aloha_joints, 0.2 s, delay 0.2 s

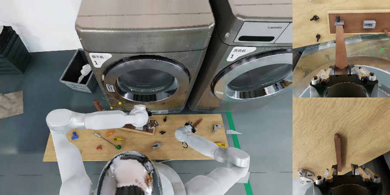R joints -20 39 -52 87 -72 -25 -66, 490 -407 159, 46 -48 -75, 75 66 3, 33. L joints -31 -64 70 -108 36 -11 72, 497 -33 443, 48 -13 -87, 22 98 -3, 30. Camera 41 -41 1491, 47 1 -88, -3 -100 -2
[-0.545, -1.116, 1.214, -1.891, 0.629, -0.189, 1.259, 0.31, -0.352, 0.686, -0.903, 1.527, -1.250, -0.435, -1.158, 0.34]

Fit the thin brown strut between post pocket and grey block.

[-0.545, -1.116, 1.214, -1.891, 0.629, -0.189, 1.259, 0.00, -0.403, 0.703, -0.868, 1.498, -1.332, -0.431, -1.167, 0.34]
